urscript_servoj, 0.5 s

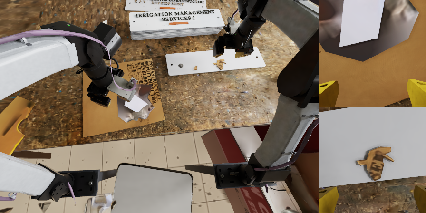R joints -1 130 115 -69 0 1, 469 -317 83, 12 0 -99, -3 -100 0, 82. L joints -28 103 80 -64 0 84, 298 152 98, 3 -2 -100, -93 38 -3, 74. Camera 52 3 564, 37 -4 -93, -5 -100 2
servoj([-0.0128, 2.2727, 2.0143, -1.1958, -0.0009, 0.0133]) # right
rq_move(34) # right
servoj([-0.4841, 1.8054, 1.3897, -1.1211, 0.0070, 1.4710]) # left
rq_move(56) # left

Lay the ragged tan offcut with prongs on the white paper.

servoj([-0.0145, 2.2976, 1.9458, -1.1069, -0.0052, 0.0050]) # right
rq_move(36) # right
servoj([-0.2370, 1.6497, 1.3625, -1.2184, 0.0965, 1.4296]) # left
rq_move(55) # left
